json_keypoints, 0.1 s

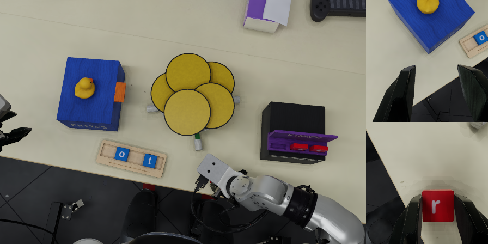R 201 -76 24, 17 34 -92, 90 -44 0, 31. L 234 351 211, 46 -29 -84, -55 -83 -1, 44. Camera 134 -1 846, 24 4 -97, 16 -99 0
{"right": {"points": [180.1, -117.3, 135.3, 177.6, -64.9, 24.3, 223.6, -87.4, 24.5]}, "left": {"points": [178.7, 385.8, 312.2, 216.0, 323.9, 211.2, 251.2, 377.2, 211.7]}}

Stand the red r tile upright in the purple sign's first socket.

{"right": {"points": [178.2, -131.9, 147.6, 188.8, -65.1, 46.4, 224.5, -84.1, 45.6]}, "left": {"points": [178.8, 385.8, 312.2, 215.8, 323.7, 211.2, 251.3, 377.4, 211.7]}}
